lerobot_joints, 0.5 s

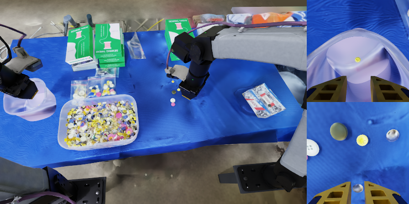R joints 35 118 84 -59 0 -15, 303 -100 28, -4 -3 -100, 76 -65 -1, 10. L joints 26 102 75 -61 4 51, 304 444 89, 8 -4 -100, -43 -90 0, 23. Camera 16 84 552, 44 -7 -89, -8 -100 4
{"right_j1.pos": 34.7, "right_j2.pos": 118.4, "right_j3.pos": 84.3, "right_j4.pos": -59.0, "right_j5.pos": 0.0, "right_j6.pos": -14.8, "right_grip.pos": 11, "left_j1.pos": 25.9, "left_j2.pos": 101.6, "left_j3.pos": 75.4, "left_j4.pos": -60.5, "left_j5.pos": 4.1, "left_j6.pos": 51.2, "left_grip.pos": 24}

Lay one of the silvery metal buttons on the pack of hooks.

{"right_j1.pos": 29.2, "right_j2.pos": 106.6, "right_j3.pos": 79.8, "right_j4.pos": -63.8, "right_j5.pos": 0.1, "right_j6.pos": -15.6, "right_grip.pos": 0, "left_j1.pos": 13.1, "left_j2.pos": 95.2, "left_j3.pos": 78.2, "left_j4.pos": -69.2, "left_j5.pos": 3.7, "left_j6.pos": 41.2, "left_grip.pos": 24}
